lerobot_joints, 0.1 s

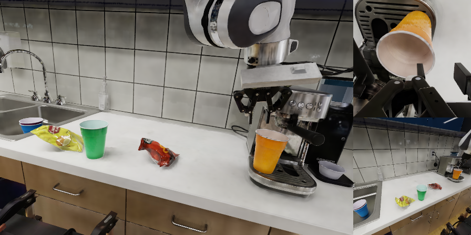R joints -46 12 5 -129 10 164 -52, 484 -416 209, 34 -21 -92, 2 98 -21, 40. Camera -29 -272 329, 94 17 -28, 21 -97 10
{"j1.pos": -45.5, "j2.pos": 12.2, "j3.pos": 4.7, "j4.pos": -129.0, "j5.pos": 9.7, "j6.pos": 164.0, "j7.pos": -52.5, "grip.pos": 46}

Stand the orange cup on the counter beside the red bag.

{"j1.pos": -45.5, "j2.pos": 14.2, "j3.pos": 4.8, "j4.pos": -128.0, "j5.pos": 9.7, "j6.pos": 165.0, "j7.pos": -52.5, "grip.pos": 46}
